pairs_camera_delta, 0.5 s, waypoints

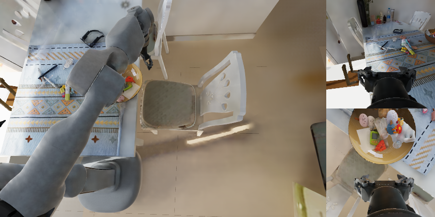R -110 -259 870, -5 26 96, -59 -79 18, 102. L -864 45 789, 26 -61 75, 96 27 -11, 102. Camera 860, -5 -25 -97

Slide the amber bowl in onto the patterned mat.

R: position x=-4 y=-14 z=+9 rotation rx=-1.1 ry=+1.5 rz=-5.3
